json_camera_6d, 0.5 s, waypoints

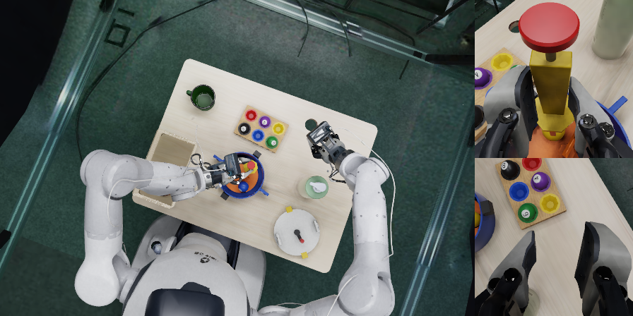R 243 -68 1282, -47 -51 72, 78 -63 6, 34. L 43 28 1351, 92 -22 32, 26 96 -8, 25. Camera 1535, 0 -8 -100
{"right": {"position": [0.243, -0.068, 1.282], "rotation": [-0.421, -0.591, -0.689, 0.777, -0.627, 0.063], "gripper": 0.034}, "left": {"position": [0.043, 0.028, 1.351], "rotation": [0.289, -0.156, -0.945, 0.262, 0.962, -0.079], "gripper": 0.025}}

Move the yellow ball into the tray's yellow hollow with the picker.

{"right": {"position": [0.227, -0.091, 1.273], "rotation": [-0.410, -0.557, -0.722, 0.767, -0.639, 0.058], "gripper": 0.035}, "left": {"position": [0.043, 0.028, 1.351], "rotation": [0.292, -0.150, -0.944, 0.257, 0.964, -0.074], "gripper": 0.000}}
